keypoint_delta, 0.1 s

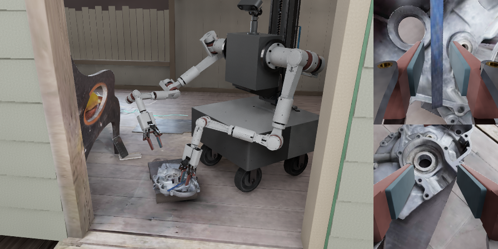R -162 724 1637, 37 79 -49, -79 -1 -61, 46. L -12 846 1483, -25 97 -5, -73 -15 67, 27. Base. Camera 1000, 0 34 94, 100 0 0

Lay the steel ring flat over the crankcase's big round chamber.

R500500500503500503496500497 L500500500497499503503501497
